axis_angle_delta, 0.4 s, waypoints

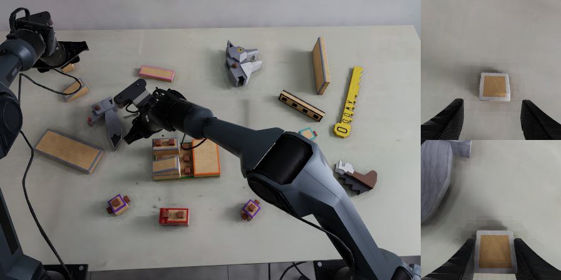R 392 140 27, 36 36 -86, 71 -71 0, 31. L 565 378 59, 46 20 -87, 39 -92 0, 52. Camera 4 0 717, 44 -3 -90, -2 -100 2

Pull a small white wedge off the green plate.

right position: 0.0 0.0 -0.2; rotation: -0.23 0.18 -0.96 0.1; gripper: 4.4
left position: 0.9 0.2 -1.7; rotation: -0.92 0.09 0.38 0.3; gripper: 5.3
